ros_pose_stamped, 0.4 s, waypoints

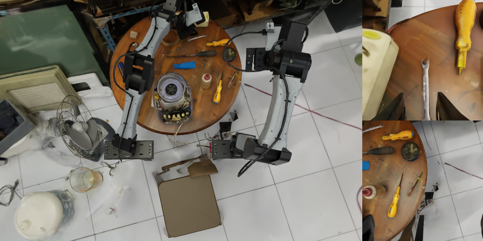R 279 -270 303, 47 2 -88, 2 -100 -1, 98. L 523 -56 65, 18 -63 -75, -96 -29 1, 30. Camera -89 2 1104, 19 0 -98, -1 -100 0
right_pose: {position: {x: 0.2786, y: -0.2697, z: 0.3029}, orientation: {x: -0.970, y: -0.008, z: -0.242, w: 0.007}}
right_gripper: {position: 0.0982}
left_pose: {position: {x: 0.5227, y: -0.0562, z: 0.0654}, orientation: {x: 0.751, y: -0.558, z: 0.281, w: 0.213}}
left_gripper: {position: 0.0303}

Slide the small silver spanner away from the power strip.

left_pose: {position: {x: 0.5208, y: -0.0579, z: 0.0643}, orientation: {x: 0.751, y: -0.559, z: 0.275, w: 0.217}}
left_gripper: {position: 0.0292}
